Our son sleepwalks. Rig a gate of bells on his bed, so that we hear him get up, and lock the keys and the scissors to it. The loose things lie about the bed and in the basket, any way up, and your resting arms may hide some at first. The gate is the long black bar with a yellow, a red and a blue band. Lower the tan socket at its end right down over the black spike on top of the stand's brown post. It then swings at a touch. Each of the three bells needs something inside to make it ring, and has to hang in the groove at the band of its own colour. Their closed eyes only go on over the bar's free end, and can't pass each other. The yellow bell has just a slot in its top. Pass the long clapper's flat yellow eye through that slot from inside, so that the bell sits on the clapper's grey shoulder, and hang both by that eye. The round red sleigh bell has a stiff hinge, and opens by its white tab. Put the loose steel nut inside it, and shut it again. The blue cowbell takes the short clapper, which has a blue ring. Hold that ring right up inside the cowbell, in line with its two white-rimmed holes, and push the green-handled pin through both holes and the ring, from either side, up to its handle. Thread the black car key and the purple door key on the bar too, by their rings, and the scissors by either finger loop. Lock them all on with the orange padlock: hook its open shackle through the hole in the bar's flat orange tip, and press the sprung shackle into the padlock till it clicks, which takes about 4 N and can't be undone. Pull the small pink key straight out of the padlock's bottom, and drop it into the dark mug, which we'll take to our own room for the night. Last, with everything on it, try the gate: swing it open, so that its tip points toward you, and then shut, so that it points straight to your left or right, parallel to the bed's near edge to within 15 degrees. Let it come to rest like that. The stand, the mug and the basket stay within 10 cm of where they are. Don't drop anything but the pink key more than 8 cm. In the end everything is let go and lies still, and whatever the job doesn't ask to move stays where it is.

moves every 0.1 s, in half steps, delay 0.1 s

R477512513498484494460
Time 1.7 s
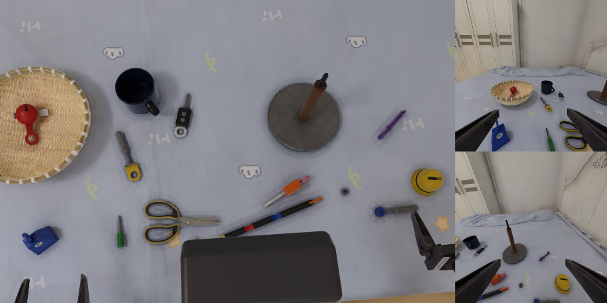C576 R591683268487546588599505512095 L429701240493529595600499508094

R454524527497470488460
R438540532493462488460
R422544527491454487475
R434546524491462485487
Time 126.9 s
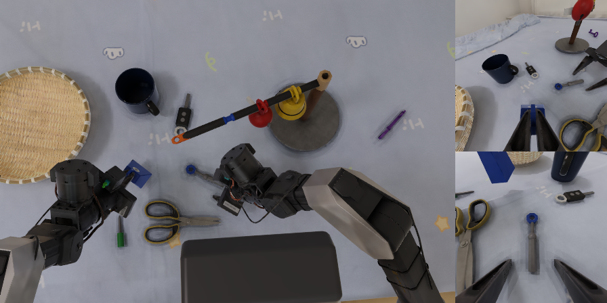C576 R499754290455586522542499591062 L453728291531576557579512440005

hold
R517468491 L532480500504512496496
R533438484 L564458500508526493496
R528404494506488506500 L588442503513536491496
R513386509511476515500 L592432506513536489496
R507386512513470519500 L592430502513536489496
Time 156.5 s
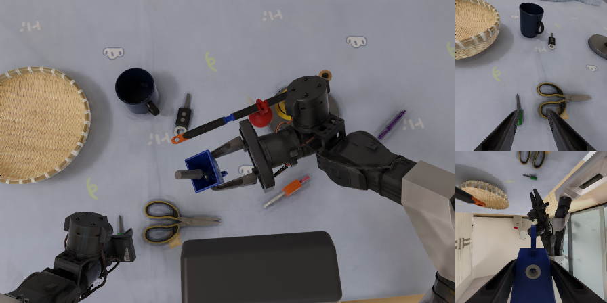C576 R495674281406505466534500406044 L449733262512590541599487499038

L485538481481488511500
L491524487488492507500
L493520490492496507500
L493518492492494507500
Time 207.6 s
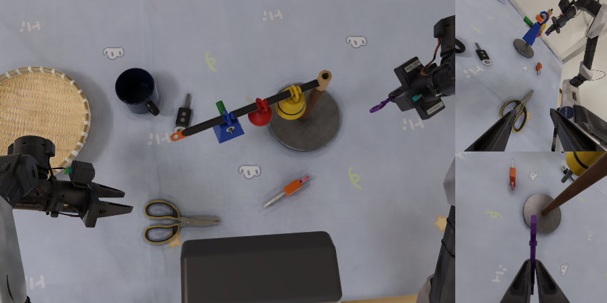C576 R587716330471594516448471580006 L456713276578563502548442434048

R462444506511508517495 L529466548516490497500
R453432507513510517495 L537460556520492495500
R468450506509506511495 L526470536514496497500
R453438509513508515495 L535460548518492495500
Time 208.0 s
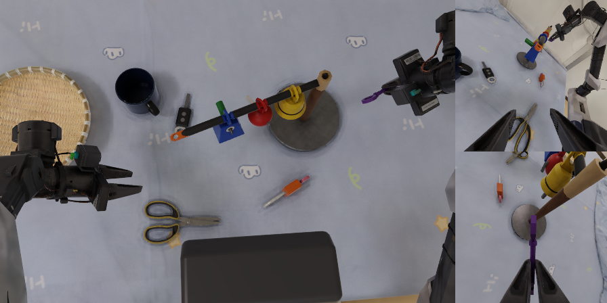C576 R581707331464591522455462581006 L461708285578561511552447433048

R435422514515516523495 L546446569523486491500
R413408521518520527495 L559430578529486488500
R406408524518522527495 L562428576529486486500
R412432525515518521495 L556438564525488485500
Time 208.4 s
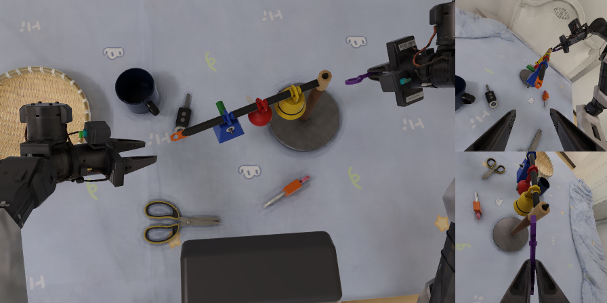C576 R569694334455582535474450583006 L469698298580553528556452433048

R424454523511516517495 L547448553521490487500
R428468524507516516495 L543456549519490489500
R453482515503508510495 L528472530512496493500
R449488515505508512495 L528476530512496493500
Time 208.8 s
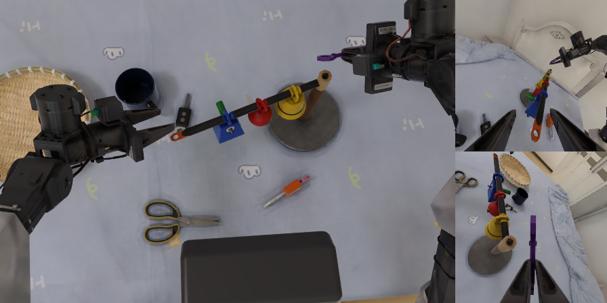C576 R554684338450573546491443582006 L478688309581542542558457431048

R441496520503514514495 L533474544513492491500
R423492513503514516495 L543466553517492491500
R445488509503508512495 L530480534510496495500
R446496505503508512495 L530482534512498495500
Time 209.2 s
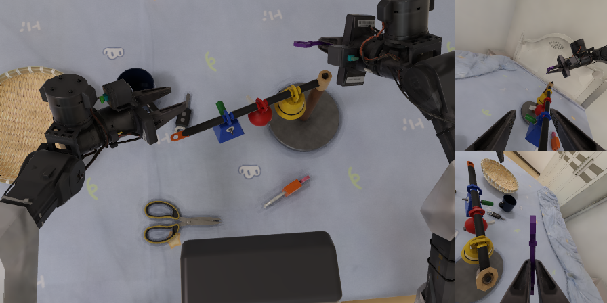C576 R542681342447566553505440580006 L484681318580532550559461430048

R437498510503514514495 L533474544514496493500
R418498505503512516495 L541466553518494493500
R442496502503506512495 L530480534512496497500
R444502499503508512495 L532480532512498495500
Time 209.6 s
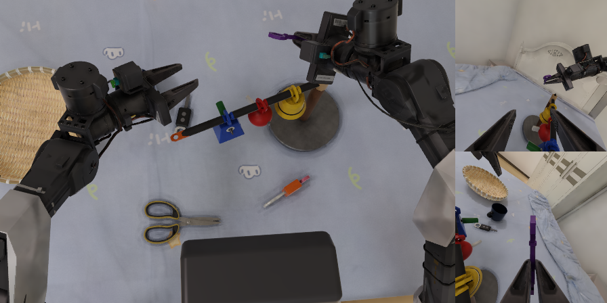C576 R530679344446559560518439577006 L489675326579524556561467428048

R436510498503514514495 L536470540514496493500
R422506491505510514495 L541464545517496491500
R442498490505506510495 L532478530512498495500
R456498491503506510495 L519496515
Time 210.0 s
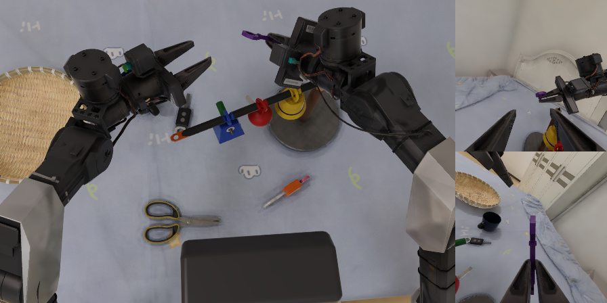C576 R519680344447553566530439573006 L494668333578514560562471427048

R461504490503508510495 L508504504
R465504488504506508495 L504504502
R469502486502504508495 L504502500
R478496493502504508495 L504502500
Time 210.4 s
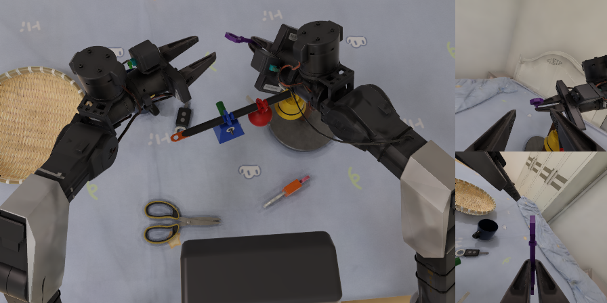C576 R513681342447548570538440570006 L495668333578514561562472427048

R482496493502504506495 L504502500
R482498495
R482498493502502504495
R482500495502504506495
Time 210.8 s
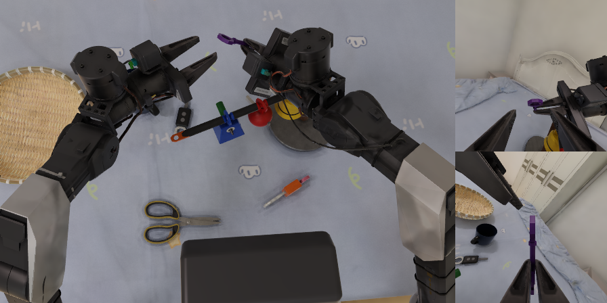C576 R510679341447545572542440568006 L496669333578514560562471427048

R484504495
R488504495
R494504498
R496504500
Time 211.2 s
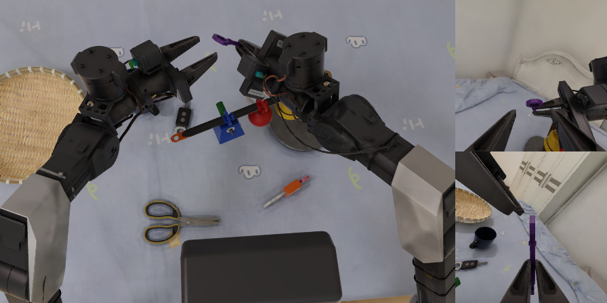C576 R509679341448544573543441568006 L496669333578514560562472427048

R498504500
R498504500
R498504500
R498504500
R498504500
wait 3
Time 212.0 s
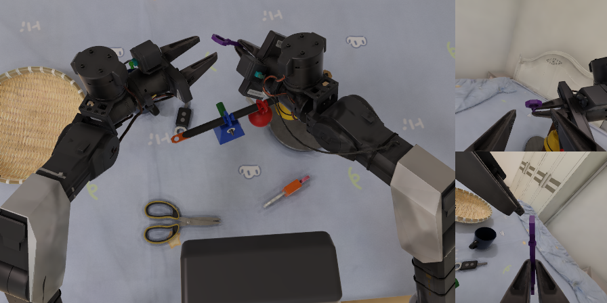C576 R508680341448545573544441568006 L496669333578514560562472427048

hold
L509502509500498496500
L519504513500496494500
L525508514
L521510511498500496500
L513506509
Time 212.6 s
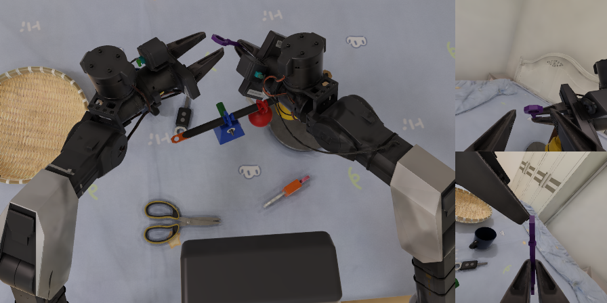C576 R508680341448545573544441568006 L499669336578511562562470427048

L511506509
L511504509
L513504509
L513506509
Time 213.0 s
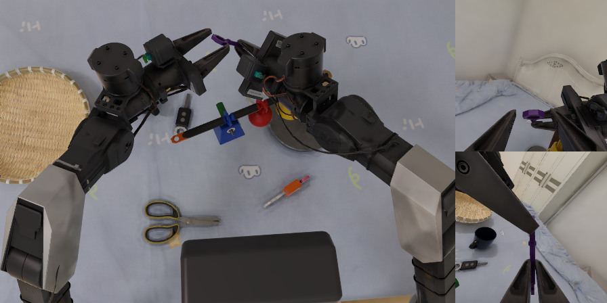C576 R508680341448545573544441568006 L501669337578510562562470427048

L510506507
L504504502
hold
hold
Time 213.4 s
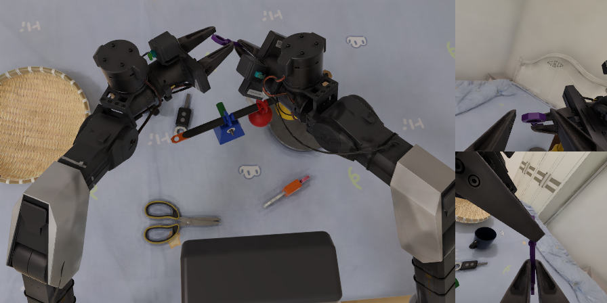C576 R508680341448545573544441568006 L502669338578510562562470427048

hold
L500500500500498500460
L500500500500498500460
L502500498500500498466
L498498500500500498473
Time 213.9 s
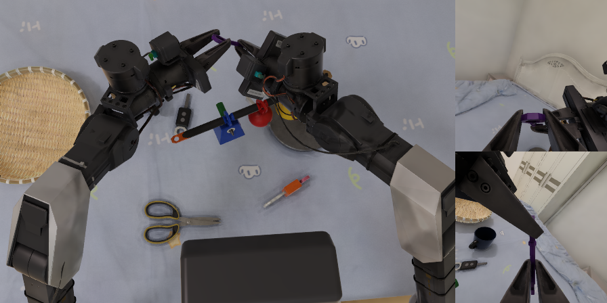C576 R508680341448545573544441568006 L503669338577510562562470428028

L498500500500500500473
L498498502500500500473
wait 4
R500498500500500500518
R500498500502500500518
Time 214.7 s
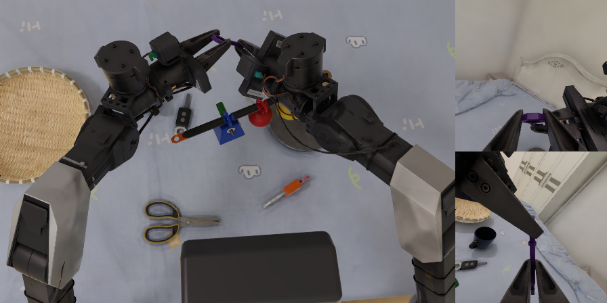C576 R508680341448545573544441568009 L503670338578510562562470428028

R500500500500500500514
hold
hold
hold
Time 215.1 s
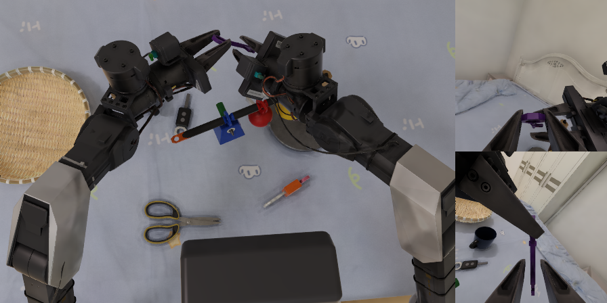C576 R508680341448545573544441568023 L503670338578510562562470428028

hold
R515486479
R531472456
R533464456
R521464477 L476518493497504510490
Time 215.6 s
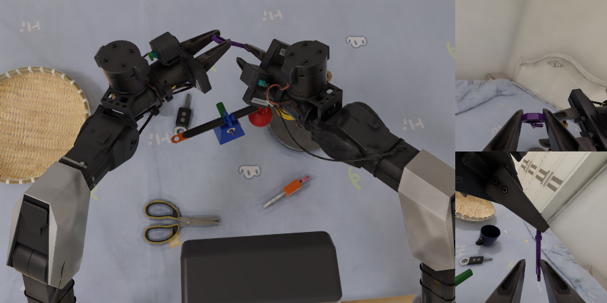C576 R511680336448546572542441569023 L503669338578510562562470428028

R510480495 L453536485497508522490
R504498498 L437540486495508524490
L437530476497508524490
L440528464498510526490
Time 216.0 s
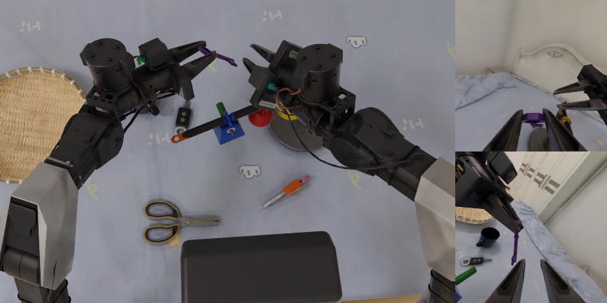C576 R513676334447545572543441568023 L494678335579524556561477424028

L446524461497510524490
L451522455497510522490
L457524447499512524490
L461524448499510524490
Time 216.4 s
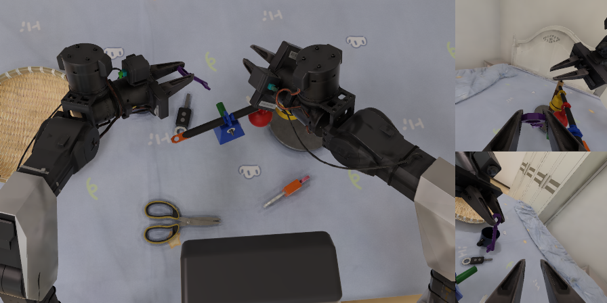C576 R513676334448545572543441568023 L485685326578539548557486419028

L461522448499510522490
L461526444499512522490
L459528441497512522490
L464526440495512522490
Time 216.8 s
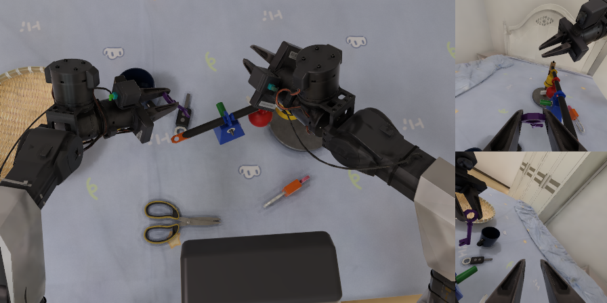C576 R513676334448545572543441568023 L477691316575552541551494414028

L467522442495512520490
L473518448497510518490
L476516458497506514490
L486508473500504508490
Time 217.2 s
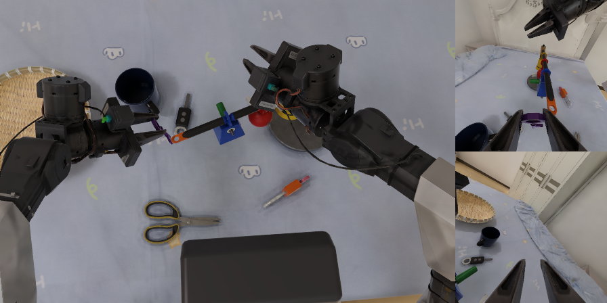C576 R513676334448545572543441568023 L473695307572561534545497411028

L499508480500504508490
L509512481499504510490
L515512479500506508490
L515508481500506506490
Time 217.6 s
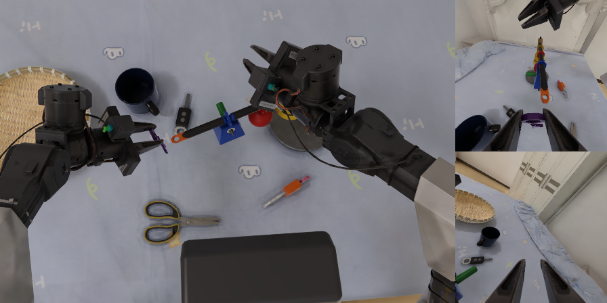C576 R513676334448545572543441568023 L472698303568566532544499410028

L511506487500506506490
L511506487500506506490
L511508487500504506490
L511510487500504504490
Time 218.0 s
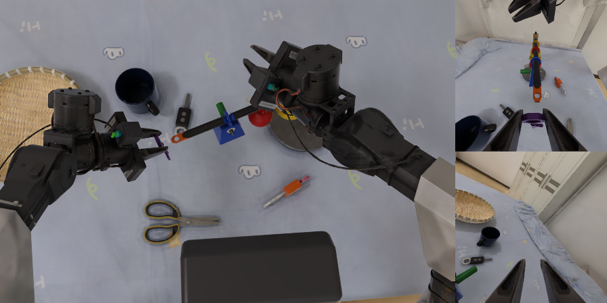C576 R513676334448545572543441568023 L474700301566569530541500409028

L507506488
L504502494
hold
hold
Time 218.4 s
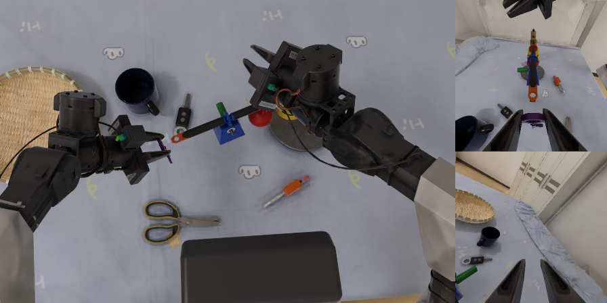C576 R513676334448545572543441568023 L475701300566569529540500408028

hold
hold
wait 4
L508498506
L517496511
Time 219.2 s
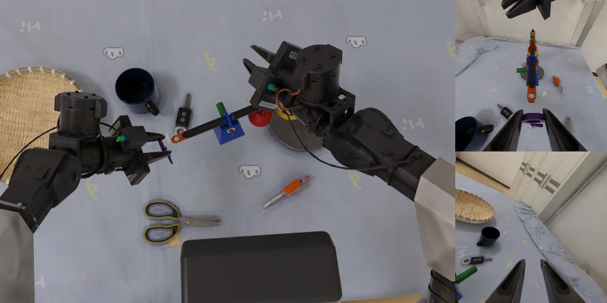C576 R513676334448545572543441568023 L475700299566569529539500408028

L519498511
L518504507
L514506507
L514504507
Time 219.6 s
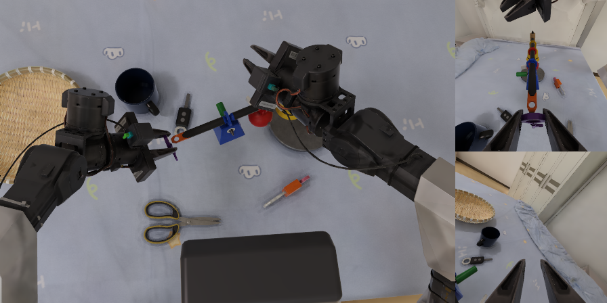C576 R513676334448545572543441568023 L478699301566569529539501408028

L519504509
L525504512
L533504514
L539502516
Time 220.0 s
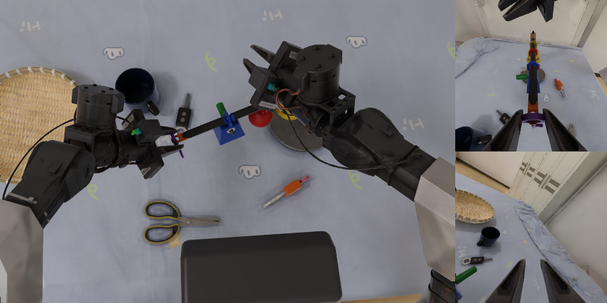C576 R513676334448545572543441568023 L482699303566569529540501408028

L547502519500502500490
L549502519500504502490
L545504517
L537504512498504500490
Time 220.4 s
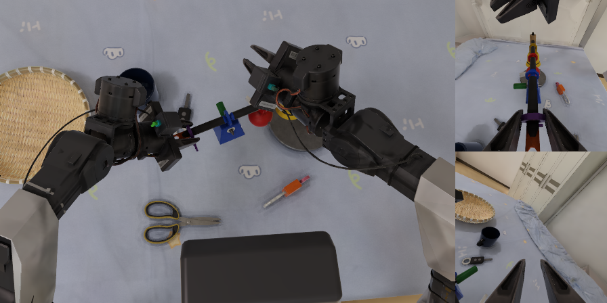C576 R513676334448545572543441568023 L490699306565570529539502408028

L529506510
L523504509500502500490
L519504509
L518506507
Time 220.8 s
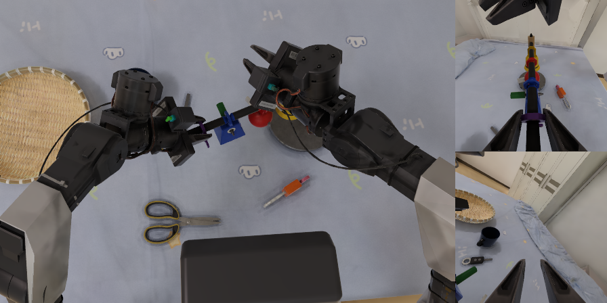C576 R513676334448545572543441568023 L494699307565570528537502407028

L518506507500502500490
L518506507
L516508507
L510506503
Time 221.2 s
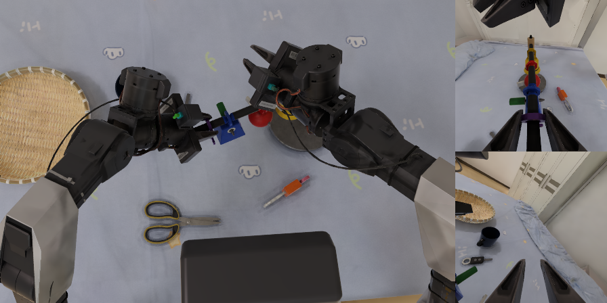C576 R513676334448545572543441568023 L498699309566570528536503407028

L504506500
L502506500
L502506502
L502506500
hold
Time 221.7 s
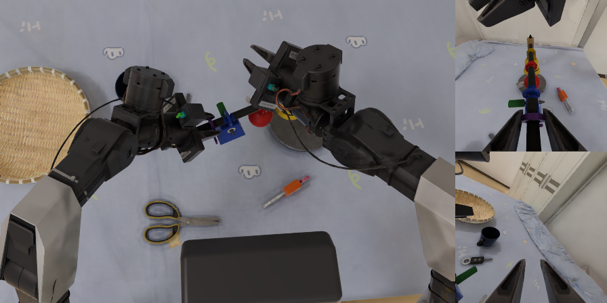C576 R513676334448545572543441568023 L498700309566570528536503407028

hold
hold
L500502500498502500525
L500500500498502500525
L498502502500500500521
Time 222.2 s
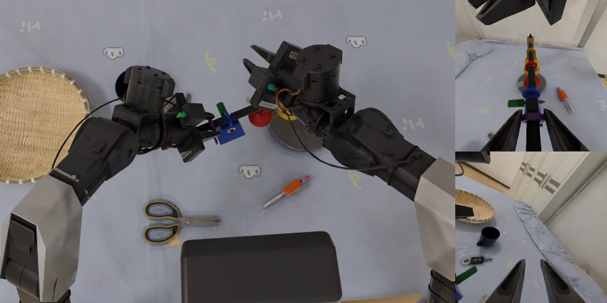C576 R513676334448545572543441568023 L498700309566570527536502407047

L498500502500500500505
hold
hold
hold
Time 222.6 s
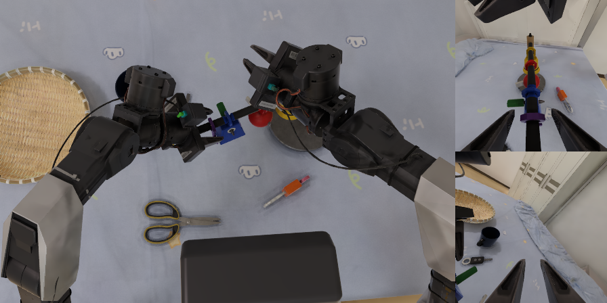C576 R513676334448545572543441568023 L498700309566570527536502407052

L477474491
L453450481
L438438506504490494500
L438436532511482489500
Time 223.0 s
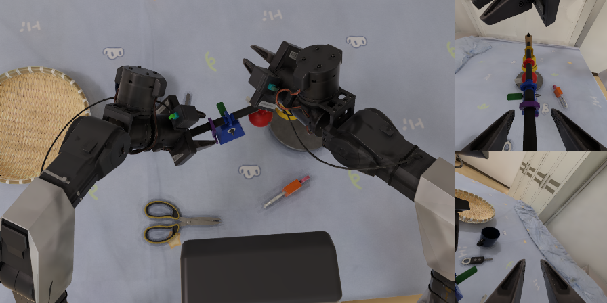C576 R513676334448545572543441568023 L494697307566571525535500406052

L439450544509480489500
L460470530504488492500
L458500528504484496500
L450524529504480496500
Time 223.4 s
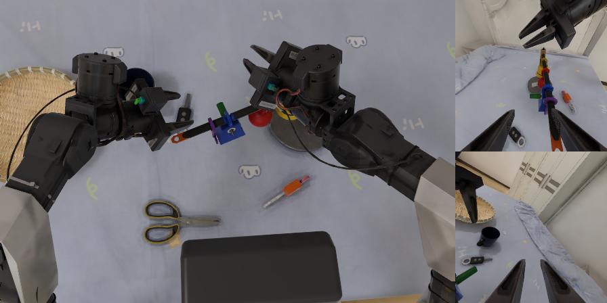C576 R513676334448545572543441568023 L484689314567564537546503411052

L438534534506476496500
L457522521504484498500
L461530508502482498500
L458544503502478496500
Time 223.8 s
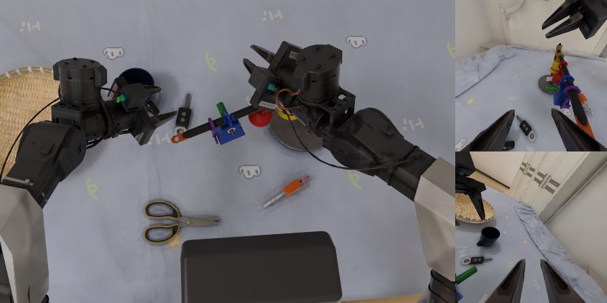C576 R513676334448545572543441568023 L476695319564562546556504417052

L450556499500474498500
L454562493500472500500
L461562486500470498500
L469552482500476498500
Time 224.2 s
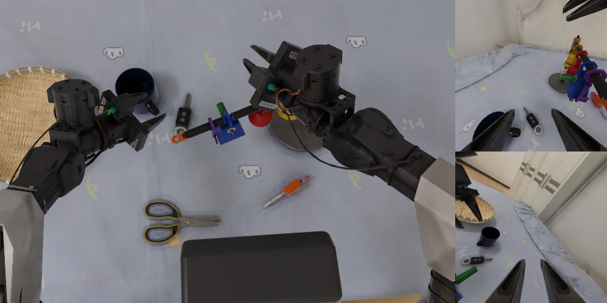C576 R513676334448545572543441568023 L467707319555560559572503430052

L477558483500474496500
L485564485502468494500
L493554484498478498500
L509560487498480498500
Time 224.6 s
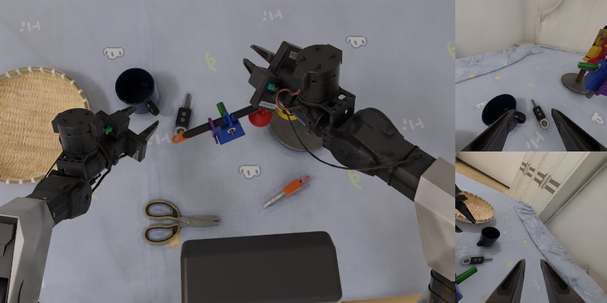C576 R513676334448545572543441568023 L463717317544558569583502445052

L516566501502472494500
L520568493498480496500
L527576490496484498500
L528572498500478498500
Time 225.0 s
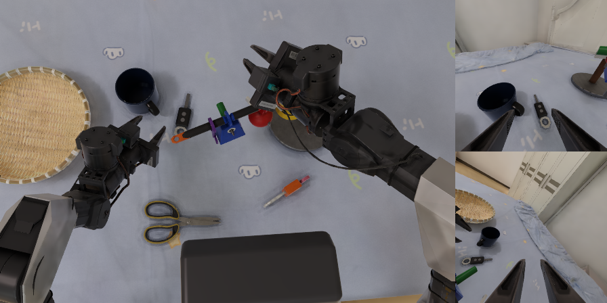C576 R513676334448545572543441568023 L465726318533554578592501461052

L534576496500480498500
L527566490496488500500
L523554487498490500500
L519542487500488498500
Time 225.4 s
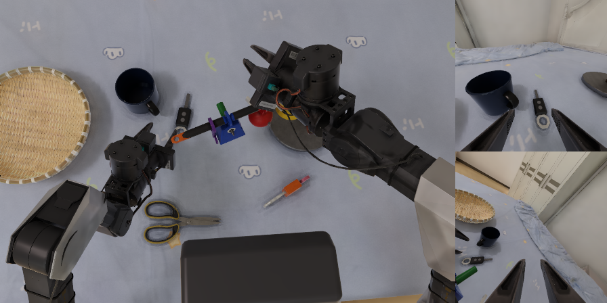C576 R513676334448545572543441568023 L469735318524552582596501471052

L521538487500490498500
L517538485498492500500
L513530489500494500500
L511524491500496500500
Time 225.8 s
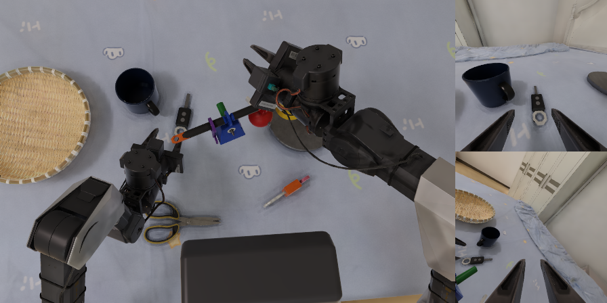C576 R513676334448545572543441568023 L472741317519550585598500478052

L508522493498494500500
L510520493500494500500
L512518493500496498500
L510518493500496498500
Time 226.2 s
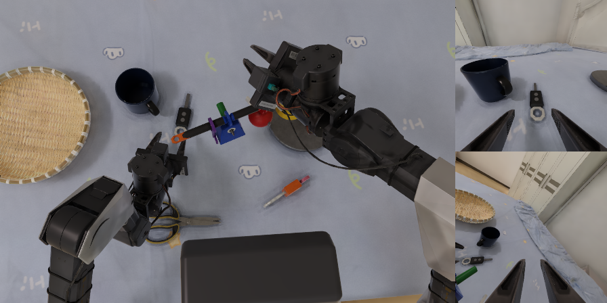C576 R513676334448545572543441568023 L474744316516549586598500482052

L504514494
L504508496
L500504496
hold
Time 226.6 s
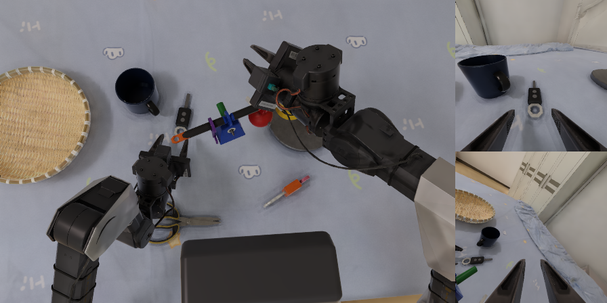C576 R513676334448545572543441568023 L474745316515549586599500483052

hold
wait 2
L505514510500500502500
L509526521
L511530523500500504500
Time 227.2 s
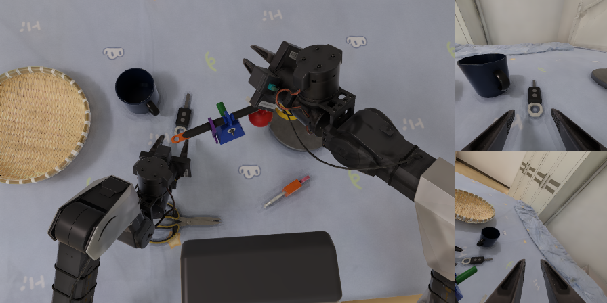C576 R513676334448545572543441568023 L474746316514549586599500484052

L507528518
L505522516500500504500
L501512510
L500512508
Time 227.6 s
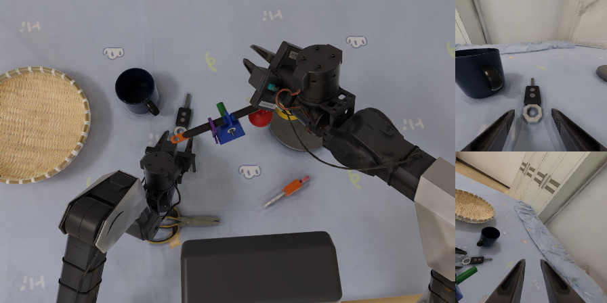C576 R513676334448545572543441568023 L476751319514550586599501483052

L499510510
L499512512
L499514512
L497514512
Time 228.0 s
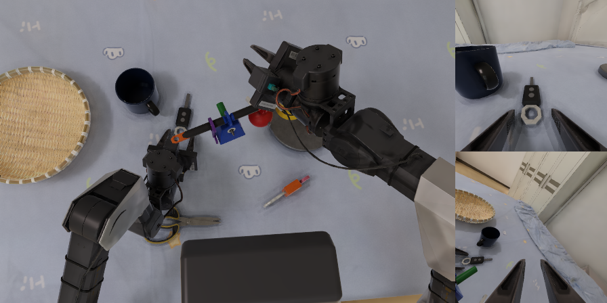C576 R513676334448545572543441568023 L477752321513550586599502484052

L498510508
L496506506
L496502504
L496500504
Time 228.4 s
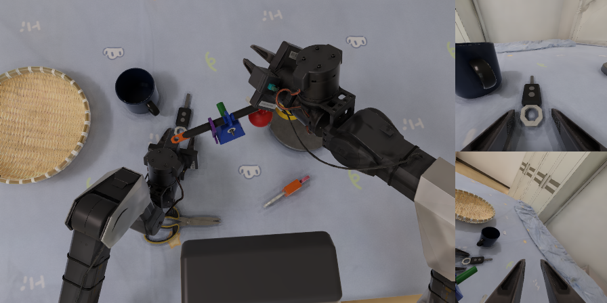C576 R513676334448545572543441568023 L477754322513550586599502484052

hold
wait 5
L500500500500500500460
L500500500500500500460
L500500500500500500461
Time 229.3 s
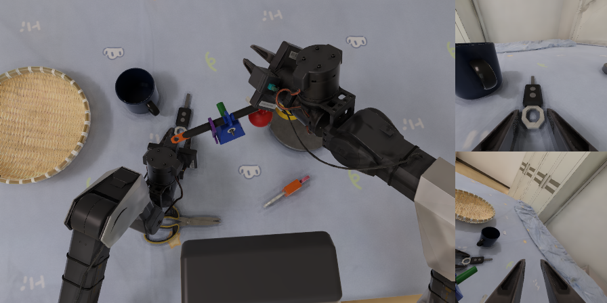C576 R513676334448545572543441568023 L476754322513550586599502483028

L500500500500500500473
L500500500500500500473
L500500500500500500473
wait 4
L500478494
L499456488
